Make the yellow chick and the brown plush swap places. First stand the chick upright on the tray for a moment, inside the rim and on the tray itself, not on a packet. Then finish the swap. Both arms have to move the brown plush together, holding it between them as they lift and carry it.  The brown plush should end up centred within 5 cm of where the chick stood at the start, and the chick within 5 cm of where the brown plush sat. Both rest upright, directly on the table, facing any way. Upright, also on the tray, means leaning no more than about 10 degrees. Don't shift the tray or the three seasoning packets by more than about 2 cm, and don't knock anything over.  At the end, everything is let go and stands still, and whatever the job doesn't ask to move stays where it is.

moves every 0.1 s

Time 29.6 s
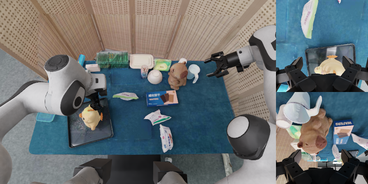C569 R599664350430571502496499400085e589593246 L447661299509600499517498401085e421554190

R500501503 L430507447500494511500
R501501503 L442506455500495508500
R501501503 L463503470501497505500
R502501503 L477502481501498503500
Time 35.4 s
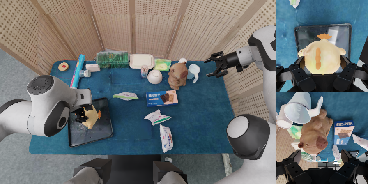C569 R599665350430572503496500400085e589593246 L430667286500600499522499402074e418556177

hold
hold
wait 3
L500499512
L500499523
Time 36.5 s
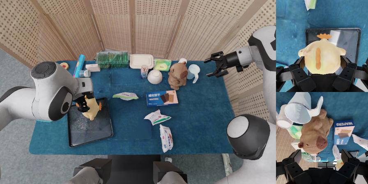C569 R599665350430572503496500400085e589593246 L430665301500600500528500404074e421554191

L499506583498489502490
L499506585498489502490
L499506585497489503490
L498506584497489503490
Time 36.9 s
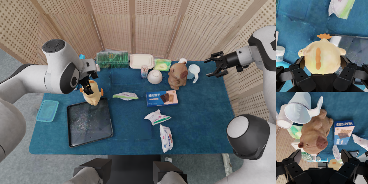C569 R599665350430572503496500400085e589593246 L431666324499600500538501407074e426556213

L498510582497489503490
L498514581497489503490
L498523571497488503490
L498531561496488503490
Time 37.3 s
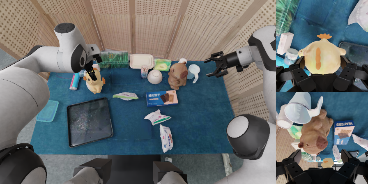C569 R599665350430572503496500400085e589593246 L431671345497600499548501412074e430564233

L498533543497491502490
L497531529497494502490
L497522517498496501490
L497512511
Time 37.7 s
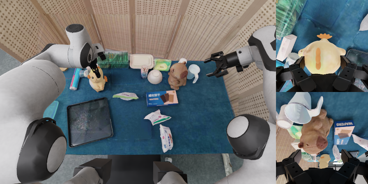C569 R599665350430572503496500400085e589593246 L431681352496600496553498415074e432572245

L497502508
L496500506
L496501504
L497499504
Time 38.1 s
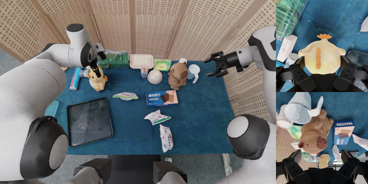C569 R599665350430572503496500400085e589593246 L431682353496600495553498415074e432573246

L497500503
L497500503
L497500503
L497500503
L497500503
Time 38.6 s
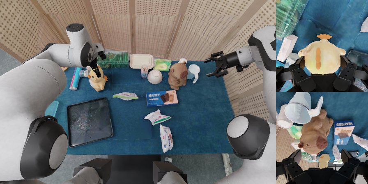C569 R599665350430572503496500400085e589593246 L431682354496600495554498416074e432573246

L497500503
L497500502
L498500501
hold
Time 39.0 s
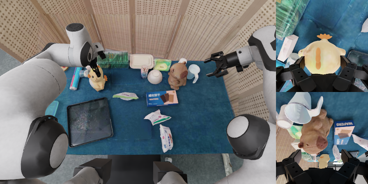C569 R599665350430572503496500400085e589593246 L431682354496600495554498416074e432573246

hold
hold
L499500500500501501514
L499500500500501501511
L498496500500501501511
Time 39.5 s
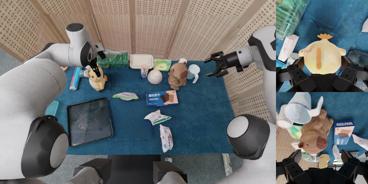C569 R599665350430572503496500400085e589593246 L430682354496600496554499416082e432573246

L499493500500500501506
L501483498
L502475497
L503461494
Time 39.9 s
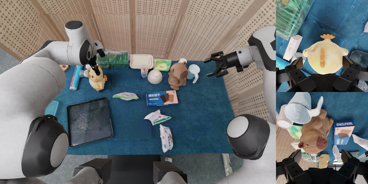C569 R599665350430572503496500400085e589593246 L430680357495600498554501416085e432573246

L503450491
L503441488
L503438487
L503445486
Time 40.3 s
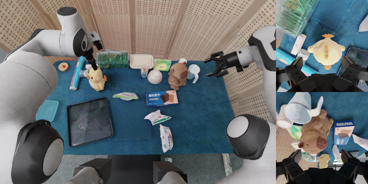C569 R599665350430572503496500400085e589593246 L430664358495600498554501416085e431570243

L503454486
L503471486
L504485486
L504494486497500500500
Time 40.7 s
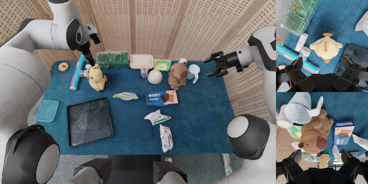C569 R599665350430572503496500400085e589593246 L429655358495600499554502416085e431568240

L504497486497500500500
L504497486497500500500
L504497486497500500500
L504497488
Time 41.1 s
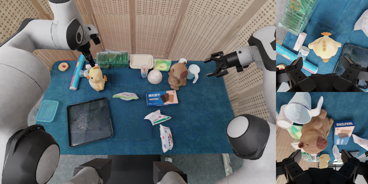C569 R599665350430572503496500400085e589593246 L430655356495600497554500416085e431568240

L503496491
L502497493
L501499495
L499500496
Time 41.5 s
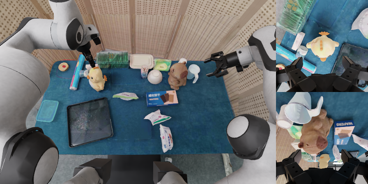C569 R599665350430572503496500400085e589593246 L431654354495600496554499416085e431568239

L499501498
hold
L500501501
L500501502
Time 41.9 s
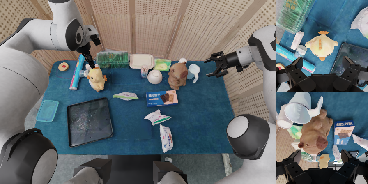C569 R599665350430572503496500400085e589593246 L430654354495600495554499416085e431567238

L500501503
L500500503
L500500503
L500500503
L500500503
L500500502
L500501502
hold
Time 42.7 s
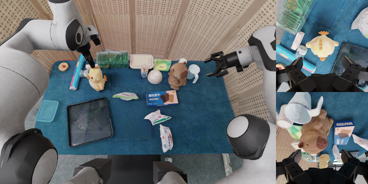C569 R599665350430572503496500400085e589593246 L430654354495600496554499416085e431567238

hold
hold
hold
hold
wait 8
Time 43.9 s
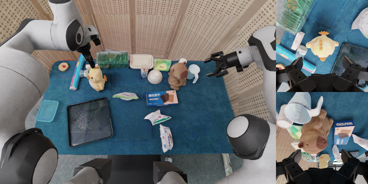C569 R599665350430571503496500400085e589593246 L430654354495600496554499416085e431567239

done
